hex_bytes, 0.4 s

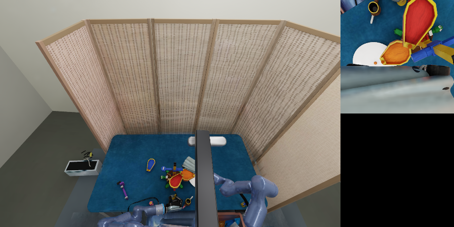R 133 1029 451, -5 100 5, -89 -7 44, 13, tips -31 89 126, -30 125 129, -28 83 92, -42 84 79, -72 97 93. L 37 1221 322, 8 38 92, 91 34 -22, 15, tips 15 86 121, 13 124 123, 15 85 84, 29 85 71, 58 99 87. Camera 1302, 0 72 70, 100 0 0

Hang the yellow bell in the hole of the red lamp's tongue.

7FB7F8803800800800CDC80080080080080080080080080080080080080080080086F86A98B8C186175AFFF800800800800800800800800800800800800800800800
